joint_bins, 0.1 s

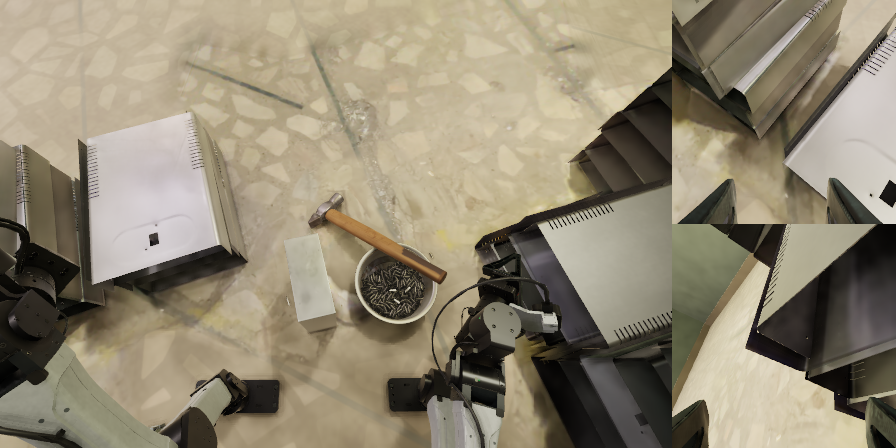R joints -15 29 23 -6 27 60, 230 -370 239, 73 -66 -18, -50 -33 -80, 78. L joints 37 75 116 -82 -18 -14, 192 435 423, 39 66 -64, 86 -52 -1, 45. Camera 67 -17 881, 40 1 -92, -1 -100 -1

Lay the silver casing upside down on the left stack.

131 133 124 140 141 138 200 128 128 128 128 128 128 116
